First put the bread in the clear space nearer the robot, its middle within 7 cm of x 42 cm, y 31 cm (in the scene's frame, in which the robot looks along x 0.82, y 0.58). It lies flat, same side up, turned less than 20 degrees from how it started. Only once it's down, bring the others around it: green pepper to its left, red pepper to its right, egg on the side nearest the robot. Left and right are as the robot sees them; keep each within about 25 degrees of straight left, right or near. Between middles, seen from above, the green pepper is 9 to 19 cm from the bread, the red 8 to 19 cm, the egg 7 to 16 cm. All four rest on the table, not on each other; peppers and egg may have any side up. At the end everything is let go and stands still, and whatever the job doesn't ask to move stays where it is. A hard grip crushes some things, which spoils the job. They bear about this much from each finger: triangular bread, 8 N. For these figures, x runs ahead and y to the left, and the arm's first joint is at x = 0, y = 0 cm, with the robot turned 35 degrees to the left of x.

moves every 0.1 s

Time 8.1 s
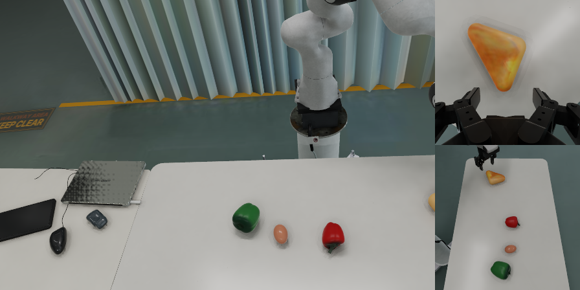C544 R628739418499600501447499585073e572616503

R509524488500502500500
R509535489
R507541490
R506539491
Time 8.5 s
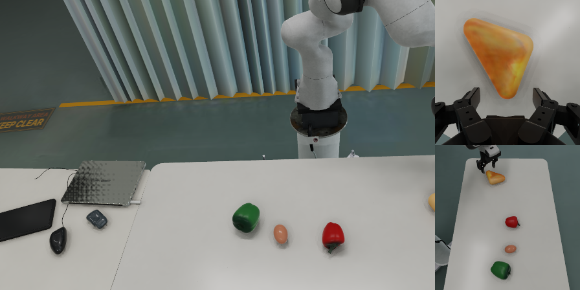C544 R629748417498600502448497585073e575621498

R503539491498501498500
R501537491498501498500
R495526490497500498500
R491517489497500498500
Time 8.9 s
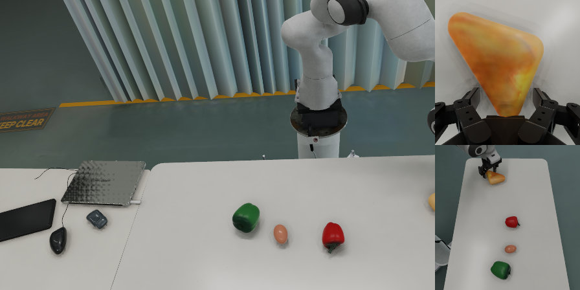C544 R628758416498600503448496586073e576626494

R488507490497500498500
R487502491498500497500
R485500494498499497500
R483499497498499497500
